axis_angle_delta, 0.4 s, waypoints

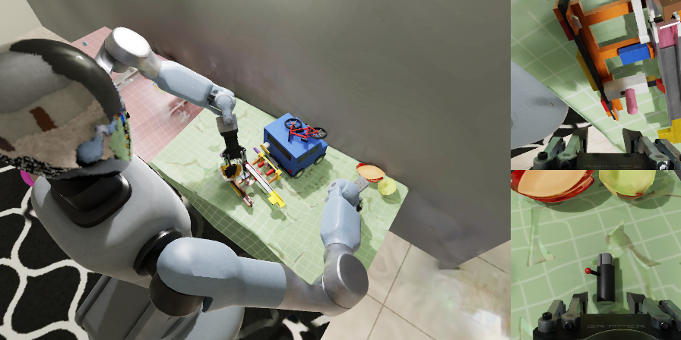R 663 -326 18, 49 -10 -87, -21 -98 -1, 41. L 404 61 125, -33 -56 -76, 86 -50 0, 37. Camera -15 -393 1122, 41 36 -84, 67 -75 0

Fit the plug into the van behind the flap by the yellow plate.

right position: 0.1 0.1 -0.1; rotation: -0.56 -0.45 0.70 0.9; gripper: 4.2
left position: 0.0 0.0 0.0; rotation: -0.56 0.61 0.56 0.3; gripper: 3.7
